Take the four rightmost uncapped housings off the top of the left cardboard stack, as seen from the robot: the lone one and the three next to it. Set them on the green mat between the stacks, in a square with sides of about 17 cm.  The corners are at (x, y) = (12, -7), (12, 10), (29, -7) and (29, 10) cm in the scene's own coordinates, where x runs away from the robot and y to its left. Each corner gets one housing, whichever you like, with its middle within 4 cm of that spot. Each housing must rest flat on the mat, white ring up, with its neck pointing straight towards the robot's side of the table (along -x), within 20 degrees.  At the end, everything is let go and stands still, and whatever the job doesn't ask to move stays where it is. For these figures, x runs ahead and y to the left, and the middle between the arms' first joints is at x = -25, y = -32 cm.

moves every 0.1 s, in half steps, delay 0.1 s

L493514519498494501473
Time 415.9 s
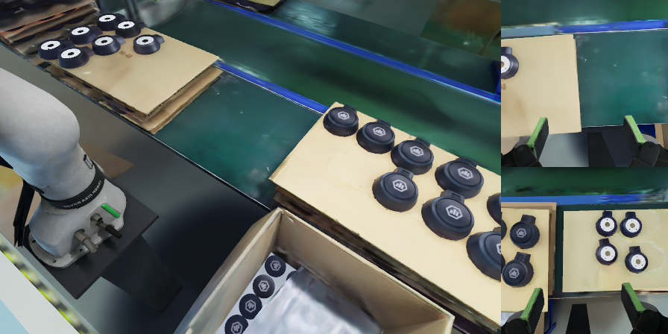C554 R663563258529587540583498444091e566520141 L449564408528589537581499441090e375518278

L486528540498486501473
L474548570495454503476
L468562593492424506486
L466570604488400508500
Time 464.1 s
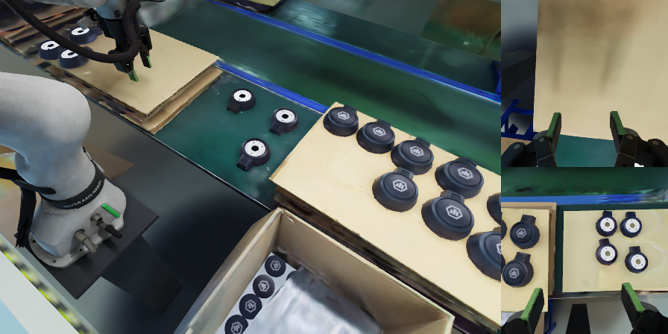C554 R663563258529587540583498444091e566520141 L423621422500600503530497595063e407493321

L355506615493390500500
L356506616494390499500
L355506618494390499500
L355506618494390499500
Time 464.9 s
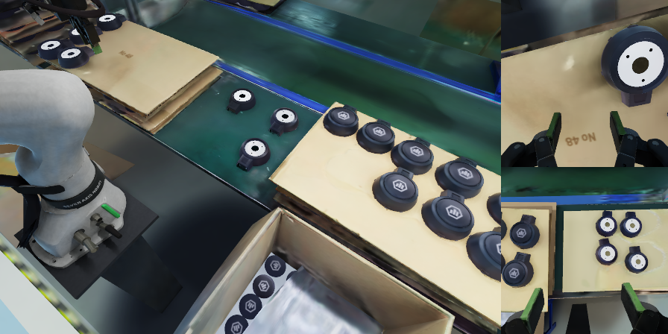C554 R663563258529587540583498444091e566520141 L376622456498600504427496568063e402496353

L430498565492476496500
L455496549493488493500
L482492527494494492500
L498490511494498492500
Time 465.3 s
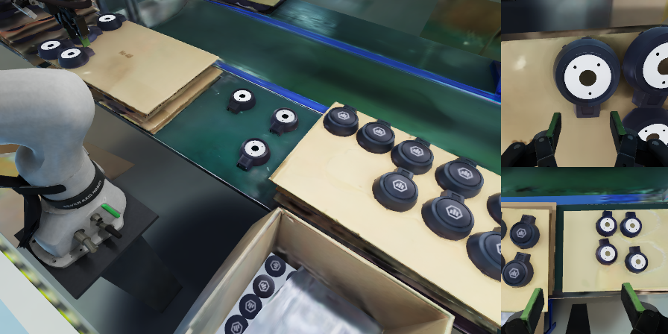C554 R663563258529587540583498444091e566520141 L364624465496600503418495558063e399501364

L507488500494500492500
L511486495494500492500
L512486492494500492500
L512486492494500492500
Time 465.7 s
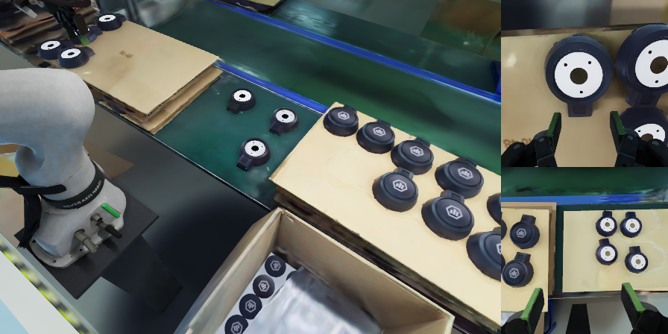C554 R663563258529587540583498444091e566520141 L362624468496600502418496557063e398502367

L510488493496500493500
L508490494498502494500
L506494494
L504496495
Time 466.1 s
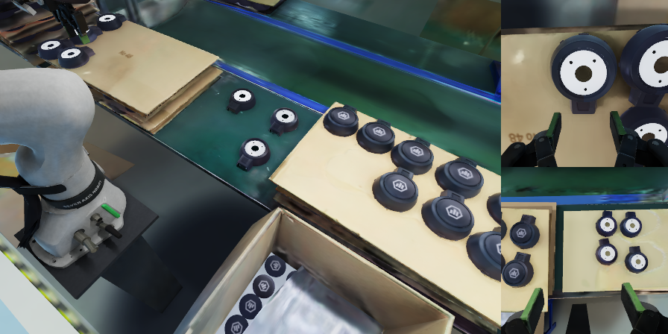C554 R663563258529587540583498444091e566520141 L363623467499600500417499556063e398502367

L502498496
L502496496
L502496496
L502498496
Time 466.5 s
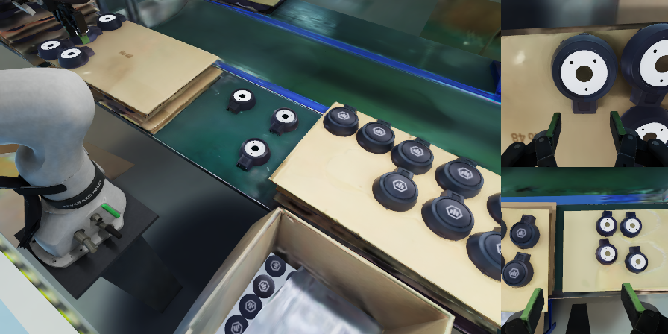C554 R663563258529587540583498444091e566520141 L363623467500600500418500557063e397502367

L502498496
L502500496
L501502494
L499502496
L499502496
hold
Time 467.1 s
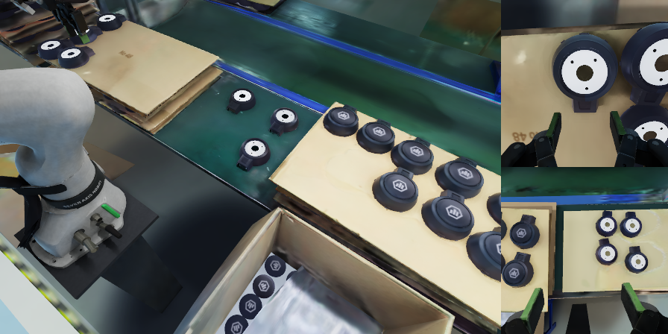C554 R663563258529587540583498444091e566520141 L363622467500600500418500557063e398502366

hold
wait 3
L504518509501502502500
L508534516
L508550516501504502500
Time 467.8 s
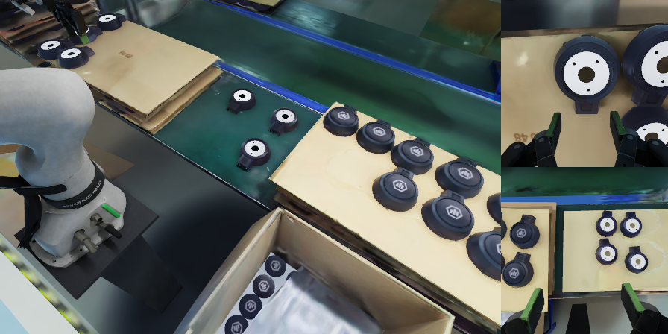C554 R663563258529587540583498444091e566520141 L364623466500600500418500557063e398502366

L505564518
L499564517
L497558517
L497544517
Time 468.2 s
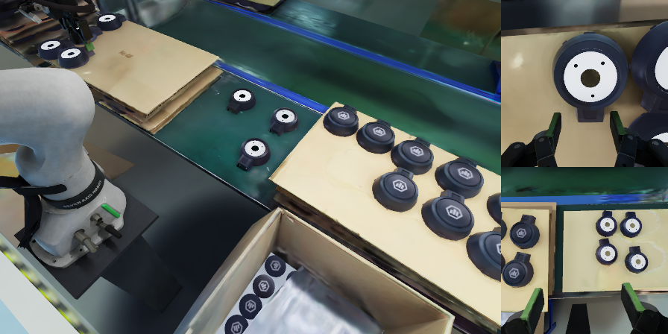C554 R663563258529587540583498444091e566520141 L365629466500600499419501558063e397503369

L497534517
L498522518
L497516517
L498514516
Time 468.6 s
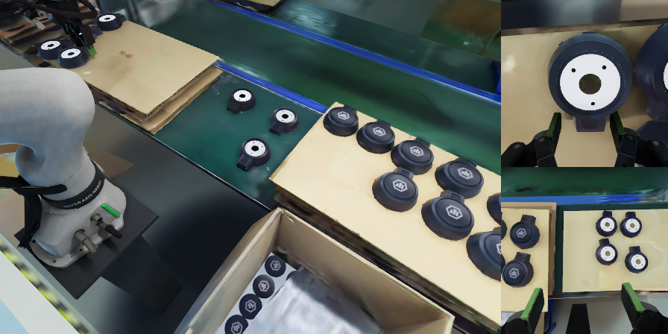C554 R663563258529587540583498444091e566520141 L365633466500600499419501558063e397505371

L498512516
L498512516
L498512516
L499512513
L499510510
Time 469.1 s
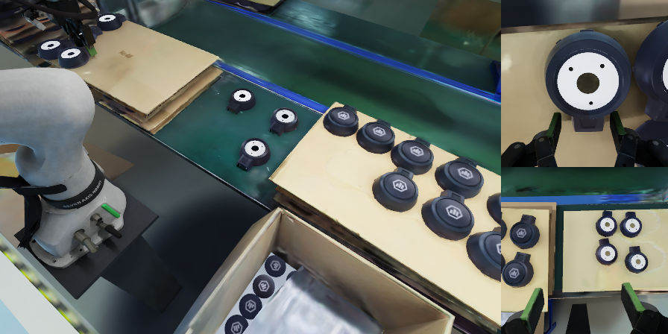C554 R663563258529587540583498444091e566520141 L364634467500600500419500558063e397505371

L499506510
L500500507
L500496507
L499496506
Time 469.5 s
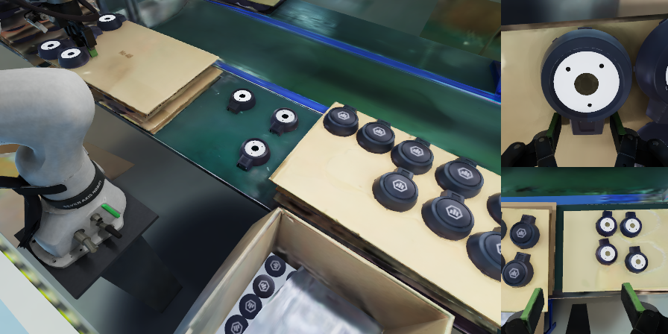C554 R663563258529587540583498444091e566520141 L364635468500600500419500558063e397506372

L499498503
hold
hold
hold
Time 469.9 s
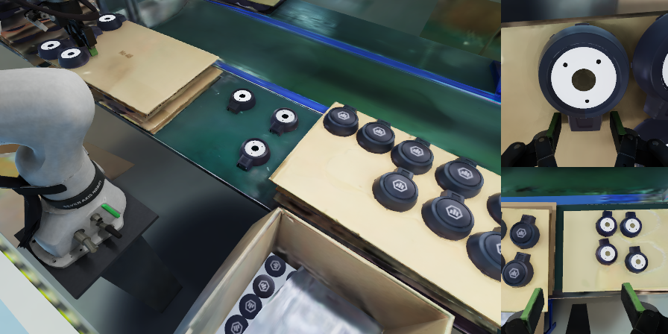C554 R663563258529587540583498444091e566520141 L364635469500600501419499558063e397506372

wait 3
L499498498498500501460
L499496498498500501460
L501496497498500501460
L501496497497500499460
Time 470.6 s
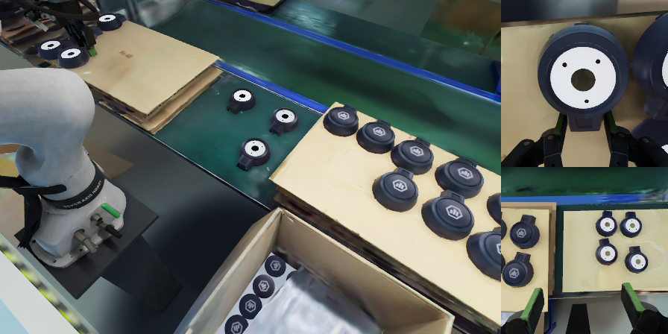C554 R663563258529587540583498444091e566520141 L364635469499600501419499559046e397506373

L499496496497500499460
L499496498500500500460
L499478498500500500460
L499460498
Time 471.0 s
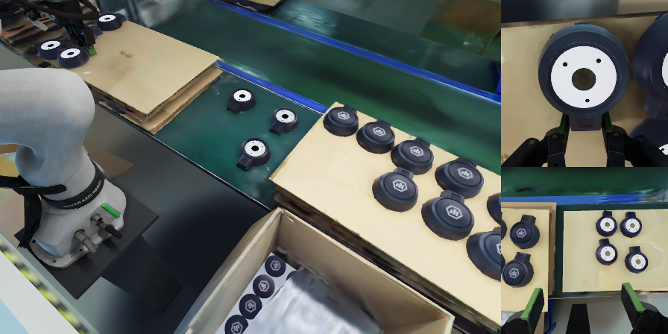C554 R663563258529587540583498444091e566520141 L364634469499600500419499559042e397506372

L501440497
L501424494
L502428492
L502438489
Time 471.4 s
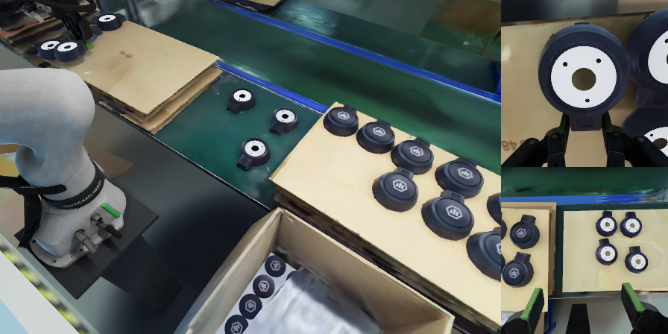C554 R663563258529587540583498444091e566520141 L364628470500600500419500558042e397505371

L502460489
L499478488
L499490488
L499494491
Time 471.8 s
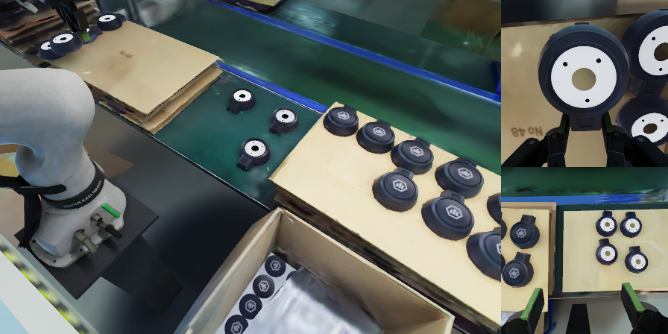C554 R663563258529587540583498444091e566520141 L364622470500600501419500558042e398503368

L499494491
L499494491
L499494491
L499494491
L499496491
L500498493
L501500494
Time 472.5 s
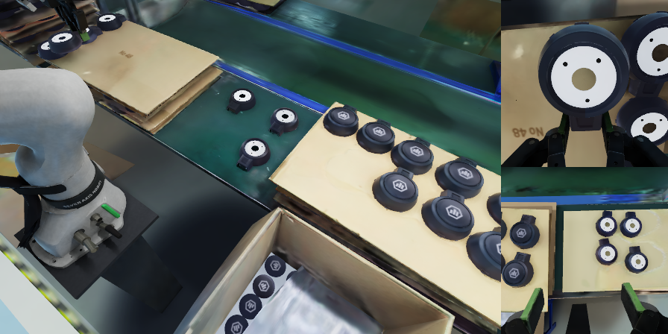C554 R663563258529587540583498444091e566520141 L364621469500600500419500559042e398502367

L501502494
hold
hold
hold
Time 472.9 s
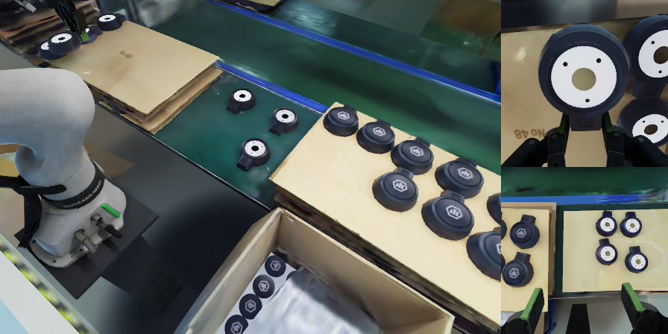C554 R663563258529587540583498444091e566520141 L364621468500600500419500559042e398502366

hold
hold
hold
hold
